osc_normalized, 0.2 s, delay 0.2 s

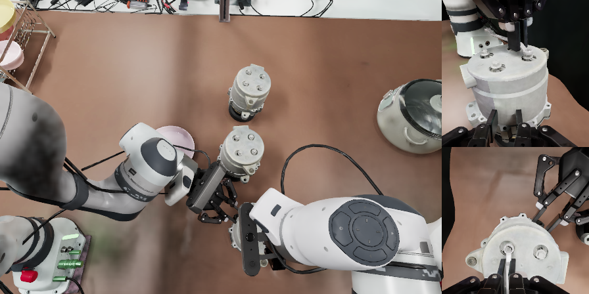R 15 -94 217, 0 13 -99, 100 6 1, 7. L 73 -30 148, -46 -73 -51, -85 53 1, 27. Camera -2 20 838, 37 -1 -93, 2 -100 2

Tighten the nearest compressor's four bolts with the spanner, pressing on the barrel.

[-0.021, -0.019, 0.003, 0.000, 0.000, 0.000, 1.00, 0.000, 0.000, 0.000, 0.000, 0.000, 0.000, 0.38]
